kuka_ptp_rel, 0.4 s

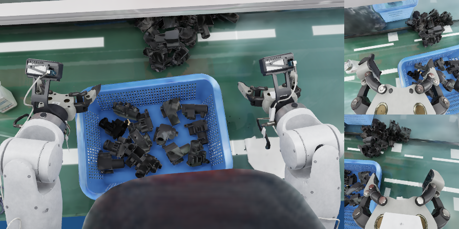R joints -88 -80 92 -125 -76 -3 64, 460 -233 199, 80 15 -58, 16 -99 -3, 121. L joints 88 -85 -92 -126 78 -6 -63, 462 234 225, 82 -13 -56, -16 -99 1, 121. Camera 178 8 1004, 24 -1 -97, -5 -100 0

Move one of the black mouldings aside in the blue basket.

L: PTP_REL {A1 0.66, A2 1.80, A3 2.28, A4 -2.54, A5 -1.40, A6 -2.63, A7 -6.99}
L: GRIP(77.3)
